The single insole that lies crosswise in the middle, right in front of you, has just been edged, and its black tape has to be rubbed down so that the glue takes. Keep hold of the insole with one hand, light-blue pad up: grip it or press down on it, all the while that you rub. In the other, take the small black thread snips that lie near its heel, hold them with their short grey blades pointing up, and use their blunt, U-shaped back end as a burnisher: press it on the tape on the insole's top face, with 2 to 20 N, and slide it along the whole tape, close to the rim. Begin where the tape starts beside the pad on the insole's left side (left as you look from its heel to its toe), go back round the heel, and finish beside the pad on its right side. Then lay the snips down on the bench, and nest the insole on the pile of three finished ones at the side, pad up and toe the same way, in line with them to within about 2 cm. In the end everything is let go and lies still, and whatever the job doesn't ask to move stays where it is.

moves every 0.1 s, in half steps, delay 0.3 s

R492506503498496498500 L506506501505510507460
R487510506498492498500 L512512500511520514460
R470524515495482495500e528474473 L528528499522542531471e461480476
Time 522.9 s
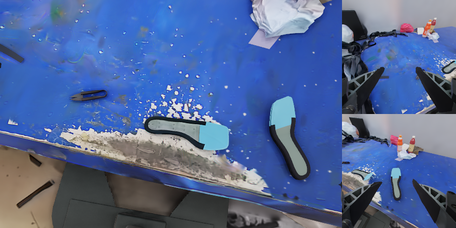C573 R614649265484556581598497521082e563633167 L421652325543557569585499447083e428640214

R457536522490474492500e543464466 L538540499532560545490e444470471
R443546522486470492500 L545556492536572555500
R442546527488470492500 L550558493541580558500
R442546528488468492500e560472496 L550556497541580558500e443468512
R442544530488466492500e571468500 L549554500541576558500e449470519
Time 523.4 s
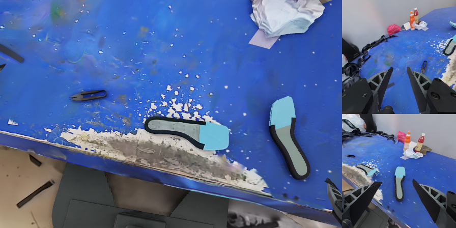C573 R606655269475562574593493537082e570629165 L429659325554556563548540422040e421637212

R439550525486466490500 L548556496541578560500
R442548527488468490500 L550552497542578556500
R442544530490468492500 L551546503547580549500
R442544530488466492500e569482545 L553546503548580542500e430444539
R444544530488466490500e572480550 L548550498547582538500
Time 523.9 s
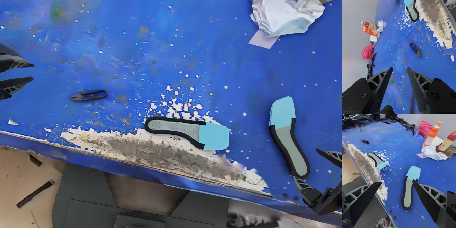C573 R591667277461572557577491563082e584625168 L441673324560567544459573444040e410630217

R446544528488468490500 L551560489556598543500e410402575
R444544528488468492500 L560568483563616546500e422398599
R442544530488466490500 L567576474570634551500e443408616
R445542532490468490500 L567582466574648554500e470430619
R445540532490468492500 L562584461575652558500e497456612
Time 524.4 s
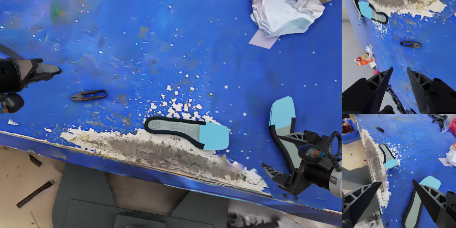C573 R577679284454581536554494584082e598623182 L453682329562568538425566504040e401622228

R448538529490470492500e518502588 L553578464571642555500e515478597
R451536531490472492500e511502587 L546570474563628548500e524492581
R467526520493480493500 L532546488544588533500e522496557
R478514516497486496500 L525518504523542514500
R491506508500494498500 L511504504509516506500
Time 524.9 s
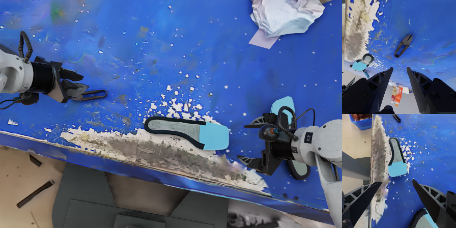C573 R563690291454587515529499596082e603624200 L466698324561578515463511592040e399614245

R496502503e505494507 L504502501
Re507494503
hold
hold
hold
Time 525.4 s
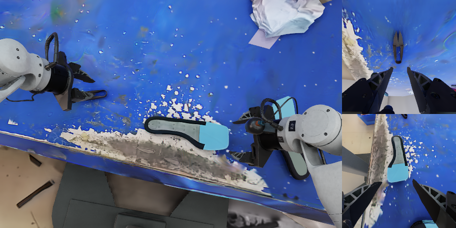C573 R561692292455588511523500597082e603625208 L470700324558581512481500598040e401614252

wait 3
R494508503 L504512499
R490516504 L510524500
R483530505 L518538501
R477542506 L523548504
R474542505e491508518 L519536503e516506520
R480538503e493504517 L513520502e505494517
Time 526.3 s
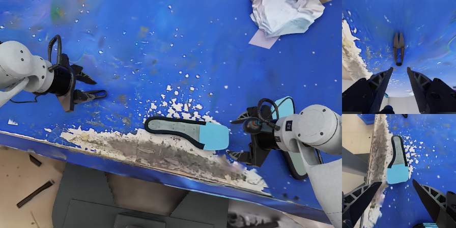C573 R559695293455588511523499597082e603625209 L471705324557581511481500598040e403616253

R490526502 L499506506
R492516501 L495500505
R498508502
hold
R500502502500498500460 L498498502500498498460
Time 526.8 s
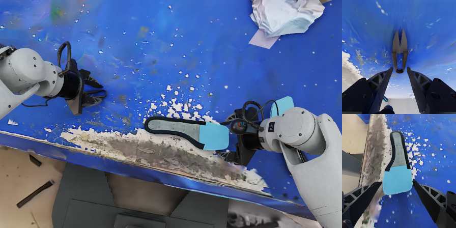C573 R554703294455588511523500597082e600628211 L474711324557581511481500598040e406617256

R500500500500498500460 L498498502500498498461
R500500500500500500460 L496500503500500500476
R500500500500500500460 L496500501500500500480
R500500500500500500460 L498500500500500500480
L500500500500500500480
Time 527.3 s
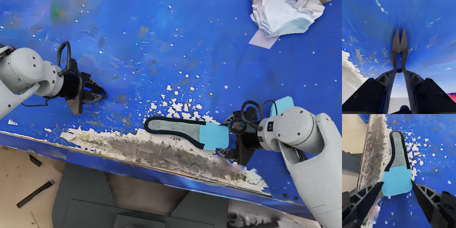C573 R554703295454588511523500597069e600628212 L474710325558581511481500598021e406617256

L500494500
L500488500
R499500496500504498490 L508474497489490496490
R497498494500506498490 L517464493480480491490e489484504
R493496485497514494490 L532456488461462485490e496492503
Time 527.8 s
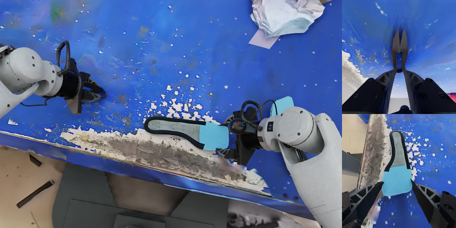C573 R554703295454588511523500597069e600628211 L474709325558581511481500598021e406617255

R492492479497522492490 L540454485442446480490
R485492474499526494490 L556452484434436473490
R485494470499530494490 L563458479430432470490
R482496469497530496490 L563460475426432470490
R480498469498530500490 L562460473426432470490
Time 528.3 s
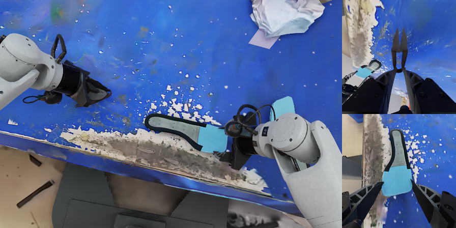C573 R553702291461591516539500592069e599628205 L481699322566575504447544572021e406618254

R479500471500530502490 L563468475427434468490e524544453
R477502472500530502490 L560478471423432467490
R475500474500530502490 L562496469410426463490e515526459
R475500474498530502490 L570510461399420457490
R475502476498528500490 L567528456388418455490
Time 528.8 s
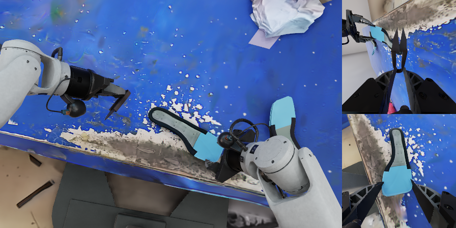C573 R549702284469591526563499577069e593631193 L494691318580560506440580500021e412628245

R478502479500526500490e433520455 L571538453386418451490
R483500487500518502490e443516465 L565544456390422454490
R488500490498512502490 L562540459406432460490
R495500497 L552528471427442466490
L548522475436448471490
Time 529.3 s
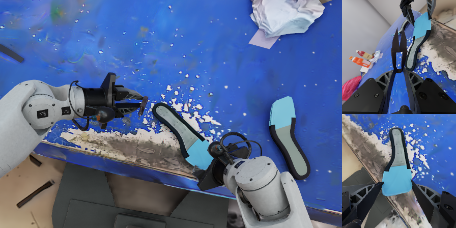C573 R543702279476591532580500560069e582635183 L508695313588541524499553415021e418635233

L533514482456464479490
Re483504493 L526506487473478484490
Re483504493 L512502498486488492490
L508498499497496496490
L502496502
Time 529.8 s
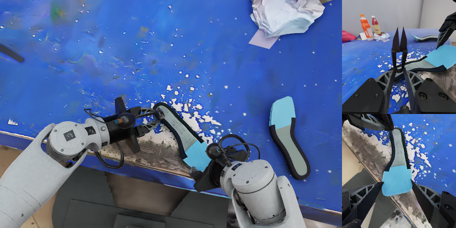C573 R543702279477592533581500559069e579636181 L517701308584538539542502409021e427641220

L502496502
L502496502
L502496502
L502496502
hold
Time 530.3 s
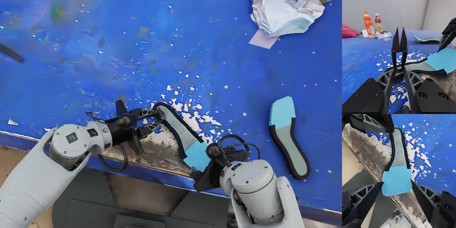C573 R543702279476592533581500558069e577636180 L517702308583538540543500410021e429641219

hold
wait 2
L515498491494508499490
L529496481489516498490
L561492465483530495490
L584490449474542492490
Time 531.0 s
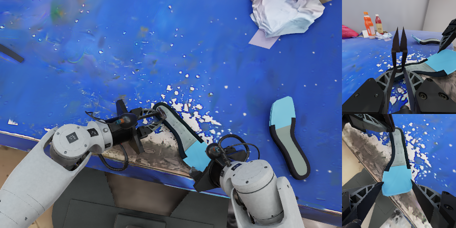C573 R543702279476592533581500558069e577637180 L518701307584538538542498409021e430642221

L591490451481534493490
L586496458489522496490
L574508459493512497490
L559514467
L535516480
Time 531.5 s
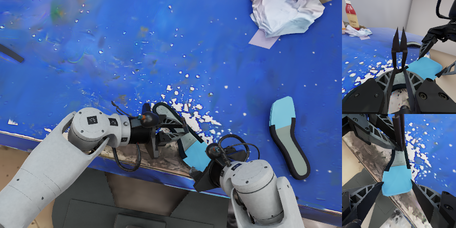C573 R543702279476592533581500558069e577637180 L537700295593537508516481403021e435643229

L516512489
L502514498
L500512500
L494514503
L492514503
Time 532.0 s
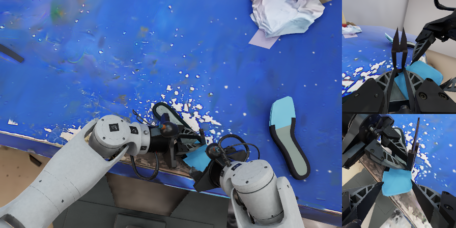C573 R543702279476592533581500558069e577637180 L545703291593536506514480403021e441645230

L486516511509504503490
L481520518517506503490
L475522521519506505490
L473522521519506505490
L474514523515498505490
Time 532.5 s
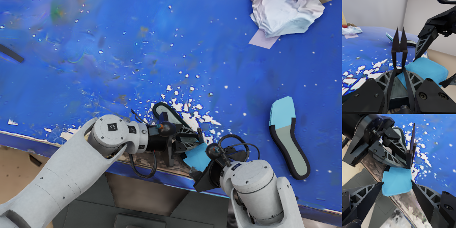C573 R543702279476592533581500558069e577637180 L544705294593535507512487402021e441645232

L474508525511490504490
L472502523511488502490
L469502522509486505490
L467500522505484503490e493502471
L469500520498482502490e497502470
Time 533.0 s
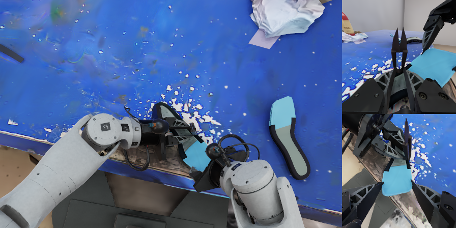C573 R543702279476592533581500558069e577637180 L539706300592535515516500401021e440644232

L471502521494480501490
L471502521494480501490
L472504523489476498490
L473504521483476495490
L475504519481476493490
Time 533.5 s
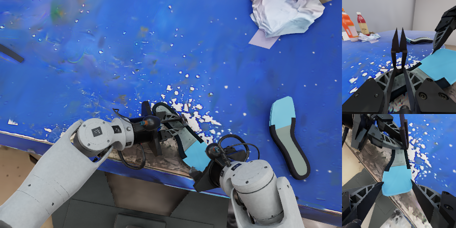C573 R543702279476591533581500558069e577637180 L532705306588536530532501405021e438644226

L474502523483476493490
L475504521487478494490
L476508523491478495490
L473510521498482500490
L478510516503488504490
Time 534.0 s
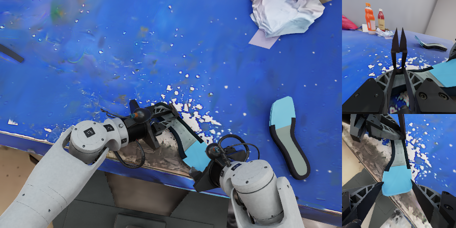C573 R543702279476592533581500558069e577637180 L526705312582536544551485415021e439645221

L478510516505496505490
L478508514507502507490
L476508512505502505490
L474510513
L475508506
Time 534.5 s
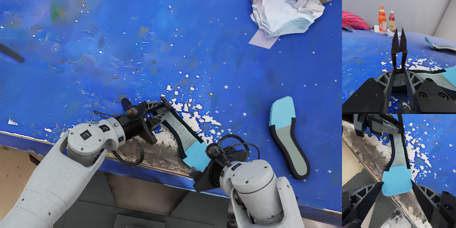C573 R543702279476592533581500558069e577637180 L520706317578536552559488420021e440645220

L472508501
L474506492
L476504488
L478504481
L484504478
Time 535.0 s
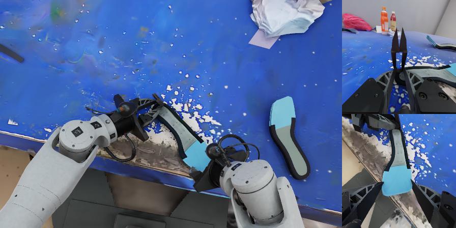C573 R543702279476592533581500558069e577637180 L515707319577536552559489420021e437644220

L492502475
L495502474
L502502475
L506502477e506498477
L510500476503502504490e506498479
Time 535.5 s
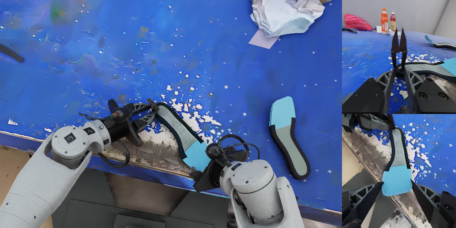C573 R543702279476592533581500558069e577637180 L512706314577536552559489420021e435643216

L514500475503504504490
L518500475507510507490
L520498476512514510490
L520500474512520510490
L521502472512522508490
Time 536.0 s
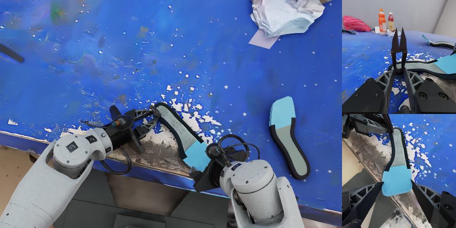C573 R543702279476592533581500558069e577637180 L515705309578536551557494418021e435643213

L524504473507522505490
L523506472503522504490
L521508472498520502490
L521508472494518499490
L521508472494518499490
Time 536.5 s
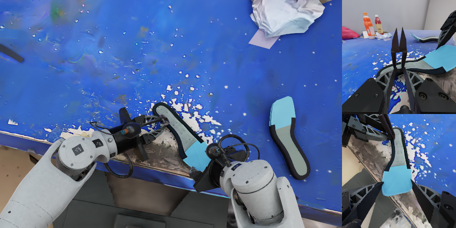C573 R543702279476592533581500558069e577637180 L521705303584536541542504409021e433643215

L521510472498520502490
L519512470500520502490
L517514469501520504490
L513512471498518502490
L513512467496518501490
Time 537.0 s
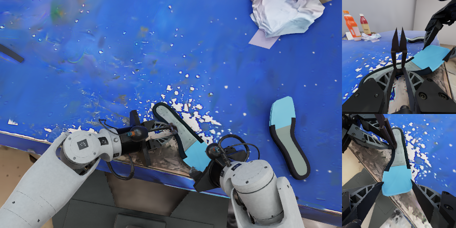C573 R543702279476592533581500558069e577637180 L527705297590536526527502404021e433643220

L507512468492516501490
L504512467490516502490
L501506469488510500490
L501502471486506500490
L503496471484502501490
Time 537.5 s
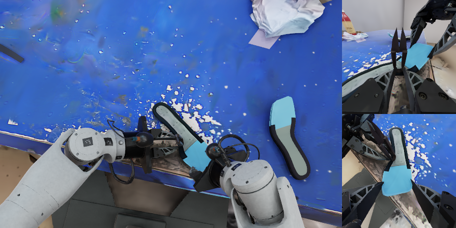C573 R543702279476592533581500558069e577637180 L531707289593536511512498401021e434643223

L503494471484498501490e503500473
L503496471484496499490e505500469
L507494472484494499490
L509496470490498500490
L511496470
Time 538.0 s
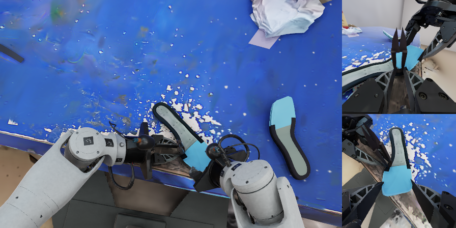C573 R543702279476592533581500558069e577637180 L531705284593536507513485402021e434643220

L508492474
L506488477
L496480490
L486474502
L489484504
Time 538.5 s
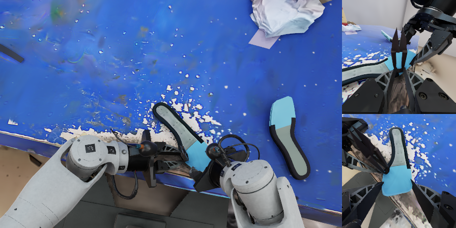C573 R543702279476592533581500558069e577637180 L534702279593536506514481403021e433643216

L494498499
L497504496
L498504498
L496504499
L498502498
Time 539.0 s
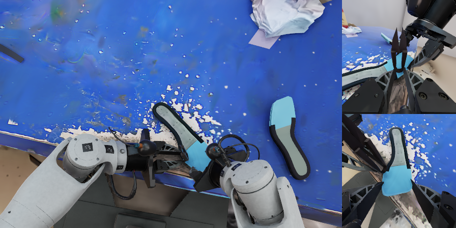C573 R543702279476592533581500558069e577637180 L532699279593536506514481403021e432642215

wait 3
L496492501
L492486501502500502490
L474476513524508510490
L456470526544514519490
Re479506494 L437470548570524528490
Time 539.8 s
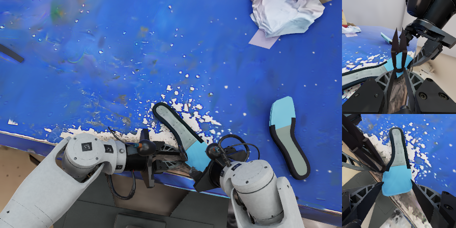C573 R543702279476592533581500558069e576637180 L531697279593537506514481403021e429641215

Re474506492 L425478560590530537490
R507500503500492500490 L418480567599534542490
R516500509500482500490 L418478565601536543490
R529502525500464498490 L420482565599540542490e445460512
R538502534500450498490e558496567 L425486558594542540490e453462508
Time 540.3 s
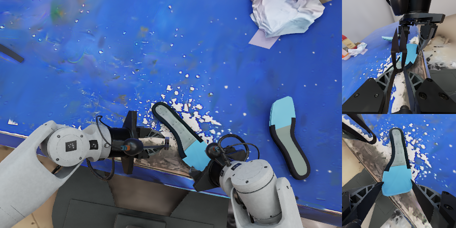C573 R543702279475591532580500560069e577637182 L515692292582555518487548413021e416634219

R545500547501444496490e555494584 L428502555585552536490
R544502551499442496490 L433514546576566537490
R538502552499444496490 L430530553570576542490
R532502553499446496490 L434534552566584543490
R519502537500460498490 L435534556565584543490
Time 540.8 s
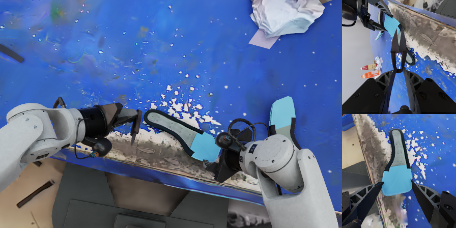C573 R550702288463591519546500589069e589635197 L497690307574559531440580493021e404624228

R515502526499474496490e518482554 L437530558565584543490
R507504507497486496514e518482531 L437528558564582542490
R510504500497494496514 L439530557562582542490
R505498493497498496511 L453530545546562532490
R509490492 L469528534532542523490
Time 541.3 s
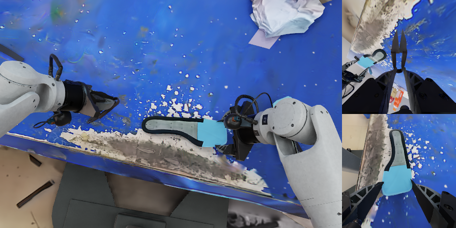C573 R554701297459591508517499599070e596631215 L481700318566574515449530580021e401616247

R493482497497492484491e514484522 L488530514516522511490
R478480502495490474491e512482543 L500530502504508501490
R439488513496482456495 L506524497
R416502519494478442500 L503516495
R412498518497480458500 L506508497498500500519
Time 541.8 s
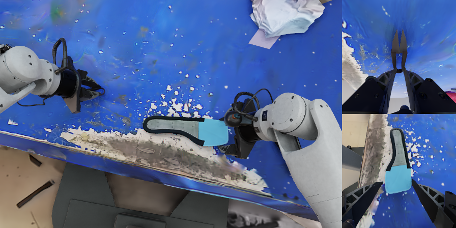C573 R553698297467594505516500599073e597628221 L473708325557581514478499597021e403614255

R444500516499486472500e464480585 L504504497498500500519
R479502508497494484500e487480551 L504502497500500500514
R495496507501496492500
L504502497
hold
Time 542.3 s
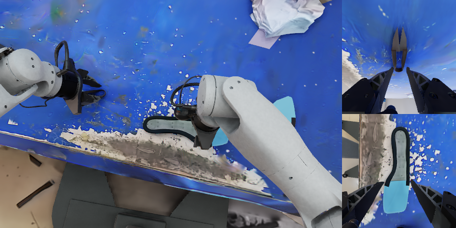C573 R538699300499600500504500600073e591626239 L473710325557581514477499597038e404615256

hold
hold
R496498501
hold
hold
